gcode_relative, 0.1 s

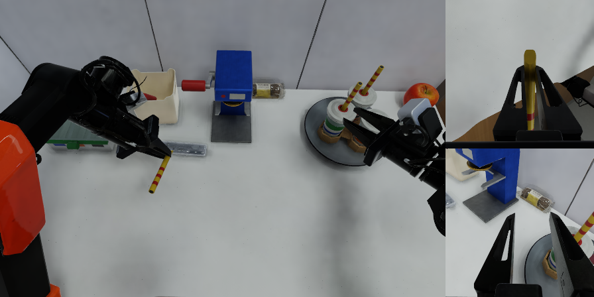R 389 -240 218, 76 63 -17, 65 -75 11, 31. L 342 131 134, -1 -60 -80, 13 -79 60, 10. Camera 56 0 656, 50 2 -86, 3 -100 0

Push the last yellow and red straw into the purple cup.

T1 G91 G1 X-10.1 Y7.4 Z5.5 A-0.2 B-1.1 C0.2 S32.2
T2 G91 G1 X-0.2 Y-13.2 Z6.0 A-1.6 B2.6 C2.5 S0.0
